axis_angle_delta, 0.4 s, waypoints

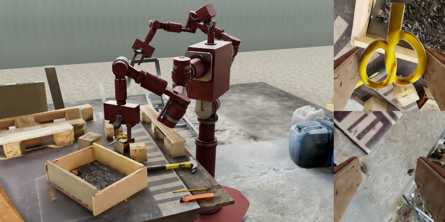R 570 -87 323, 32 42 -85, 94 -4 34, 46. L 44 835 239, 1 0 -100, 100 8 1, 50. Base. Camera -736 1911 830, 44 -83 -34, -88 -47 0

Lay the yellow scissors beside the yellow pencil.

right position: 0.0 0.0 0.0; gripper: 4.5
left position: -14.9 -1.7 -5.6; rotation: 0.20 0.38 -0.90 13.2; gripper: 0.8
base: 0.0 0.0 -0.1
